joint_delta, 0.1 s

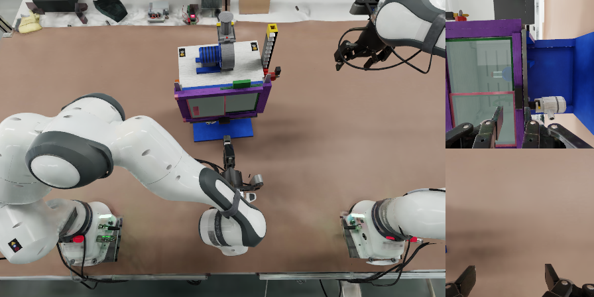R joints 6 -17 9 -129 3 113 15, 444 -388 331, 0 0 -100, 2 -100 0, 84. L joints -51 45 -47 -120 106 60 -59, 249 14 202, 100 9 -1, -1 1 -100, 28. Camera -51 23 935, 35 0 -94, 0 -100 -1

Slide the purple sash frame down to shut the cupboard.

R500500500500500500500501 L482517507517497482492499
